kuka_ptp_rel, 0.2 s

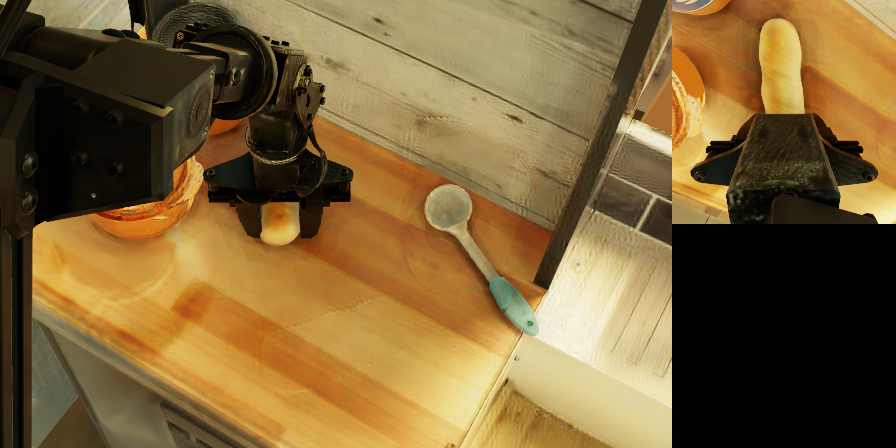R joints 16 31 20 1 42 -20, 310 86 16, -2 0 -100, 59 -81 -1, 30. Camera 30 -159 645, 41 29 -87, 57 -82 0

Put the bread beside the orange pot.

PTP_REL {A1 -0.02, A2 -0.31, A3 -0.01, A4 -0.02, A5 0.32, A6 -0.08}
GRIP(0.0)
